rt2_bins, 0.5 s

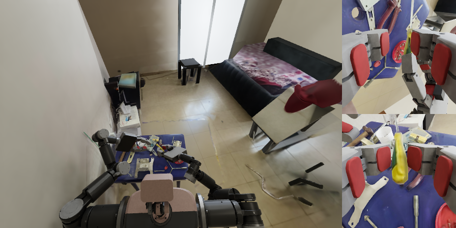R 503 45 139, 57 60 -57, 55 -79 -28, 20. L 513 151 168, 21 -67 -71, 45 -57 68, 41. Camera -84 -58 1225, 67 0 -74, -3 -100 -3

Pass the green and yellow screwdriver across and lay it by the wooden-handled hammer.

0 128 128 128 128 128 128 210 134 97 124 108 121 126 137
